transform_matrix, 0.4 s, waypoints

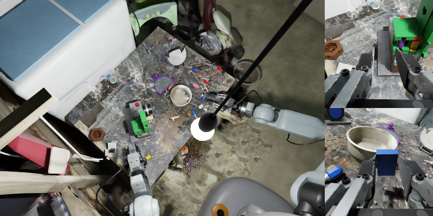R 505 -453 89, 96 12 -26, 19 -95 24, 27. L 673 -28 190, 66 -56 -50, -66 -75 -4, 27. Camera 483 17 1099, 17 -28 -94, -85 -53 0
right matrix: 0.220 0.186 0.958 0.505 0.281 -0.952 0.120 -0.453 0.934 0.243 -0.262 0.089; gripper: 0.027
left matrix: 0.352 -0.661 0.663 0.673 -0.361 -0.749 -0.555 -0.028 0.863 -0.044 -0.503 0.190; gripper: 0.027

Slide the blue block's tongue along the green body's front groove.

right matrix: 0.121 0.224 0.967 0.517 0.444 -0.883 0.149 -0.401 0.888 0.412 -0.207 0.097; gripper: 0.000
left matrix: 0.353 -0.664 0.660 0.672 -0.359 -0.747 -0.559 -0.019 0.864 -0.039 -0.502 0.148; gripper: 0.028
